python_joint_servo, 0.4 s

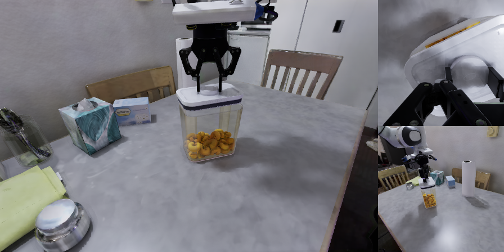R joints -4 24 12 -100 -6 123 63, 644 78 199, -2 0 -100, 82 58 -2, 50. Camera 372 433 357, 60 -61 -52, -73 -69 -3
arm.servo_j([-0.072, 0.425, 0.215, -1.750, -0.104, 2.148, 1.098])
arm.gripper.move(0.050)

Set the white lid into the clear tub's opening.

arm.servo_j([-0.067, 0.428, 0.208, -1.795, -0.116, 2.212, 1.126])
arm.gripper.move(0.010)
